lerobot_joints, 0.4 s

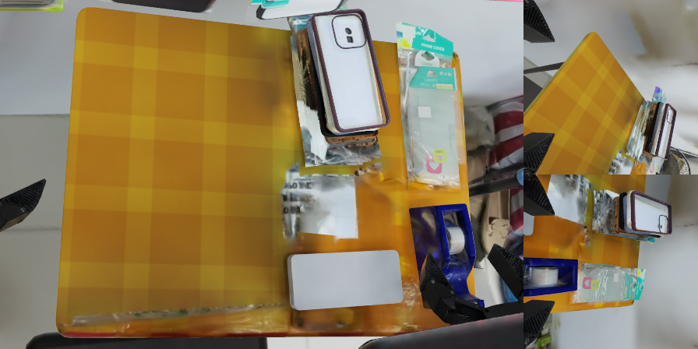R joints 95 -45 -25 -152 -40 0 -24, 214 -294 111, 77 6 -64, 8 -100 -1, 93. L joints 35 44 28 -136 23 37 -51, 344 247 139, 45 -65 -62, -82 -57 0, 98. Camera 154 194 903, 19 -27 -94, -6 -96 27
{"right_j1.pos": 94.6, "right_j2.pos": -44.9, "right_j3.pos": -24.9, "right_j4.pos": -151.6, "right_j5.pos": -40.1, "right_j6.pos": 0.2, "right_j7.pos": -24.2, "right_grip.pos": 90, "left_j1.pos": 34.8, "left_j2.pos": 44.4, "left_j3.pos": 27.5, "left_j4.pos": -136.3, "left_j5.pos": 22.9, "left_j6.pos": 37.0, "left_j7.pos": -50.7, "left_grip.pos": 96}

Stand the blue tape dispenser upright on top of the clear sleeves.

{"right_j1.pos": 99.4, "right_j2.pos": -41.2, "right_j3.pos": -24.7, "right_j4.pos": -148.6, "right_j5.pos": -37.0, "right_j6.pos": -5.6, "right_j7.pos": -19.7, "right_grip.pos": 85, "left_j1.pos": 34.8, "left_j2.pos": 44.4, "left_j3.pos": 27.5, "left_j4.pos": -136.3, "left_j5.pos": 22.9, "left_j6.pos": 37.0, "left_j7.pos": -50.7, "left_grip.pos": 95}
